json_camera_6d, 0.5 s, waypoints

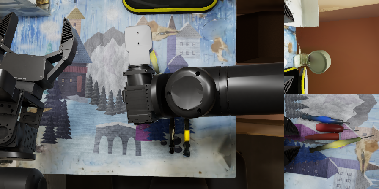R 22 -1 807, 9 0 100, 99 -10 -9, 21. L -183 -154 647, 14 -96 24, 99 12 -10, 94. Camera 853, -9 1 -100
{"right": {"position": [0.022, -0.001, 0.807], "rotation": [-0.096, -0.995, 0.010, 0.991, -0.097, -0.088], "gripper": 0.021}, "left": {"position": [-0.183, -0.154, 0.647], "rotation": [-0.072, -0.251, -0.965, 0.988, 0.117, -0.104], "gripper": 0.094}}

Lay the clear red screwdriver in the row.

{"right": {"position": [0.012, -0.025, 0.808], "rotation": [-0.112, -0.994, 0.007, 0.989, -0.113, -0.092], "gripper": 0.022}, "left": {"position": [-0.183, -0.154, 0.647], "rotation": [-0.072, -0.251, -0.965, 0.988, 0.117, -0.104], "gripper": 0.094}}
